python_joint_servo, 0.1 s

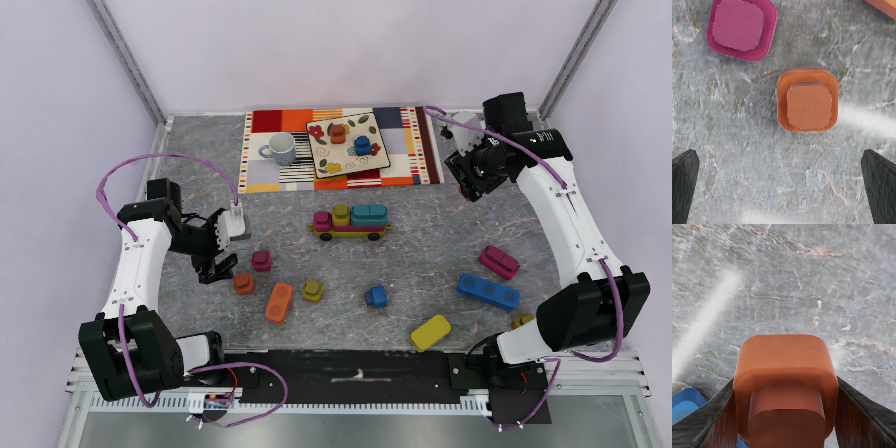R joints 9 86 88 -62 -6 -27, 333 -248 224, 48 19 -86, 59 -79 15, 41. L joints 12 71 56 -70 37 83, 212 273 124, 18 -57 -80, -96 -29 -2, 76. Camera -167 8 951, 49 3 -87, 1 -100 -3
right.servo_j([0.158, 1.498, 1.543, -1.090, -0.097, -0.480])
right.gripper.move(0.041)
left.servo_j([0.201, 1.231, 0.974, -1.223, 0.644, 1.454])
left.gripper.move(0.076)

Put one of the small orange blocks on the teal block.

right.servo_j([0.365, 1.648, 1.721, -1.137, -0.216, -0.780])
right.gripper.move(0.024)
left.servo_j([0.245, 1.173, 0.832, -1.164, 0.692, 1.490])
